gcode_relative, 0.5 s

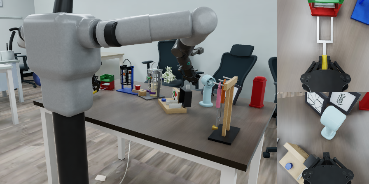R 552 -321 141, 64 -7 -76, -11 -99 0, 0. L 452 306 34, 45 13 -88, 29 -96 1, 14. Camera -606 -781 417, 79 56 -26, 58 -81 0

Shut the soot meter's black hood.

T1 G91 G1 X0.1 Y0.1 Z-2.5
T2 G91 G1 X-0.5 Y0.1 Z0.3 A0.0 B0.1 C0.0 S0.0
